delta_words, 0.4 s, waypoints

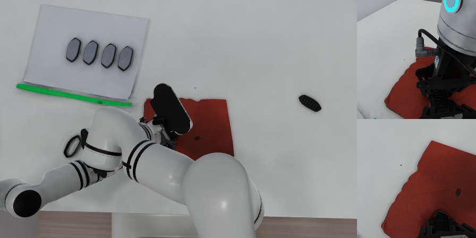R -144 817 35, 10 99 7, 51 1 -86, 30. L -170 821 20, 60 73 33, 48 0 -88, 29. Camera 843, -14 99 9, 99 14 0

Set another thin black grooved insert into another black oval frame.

R right 1 up 3 near 1 tipnear 2 tipleft 3 close 2 L left 1 down 2 near 1 tipaway 0 close 7
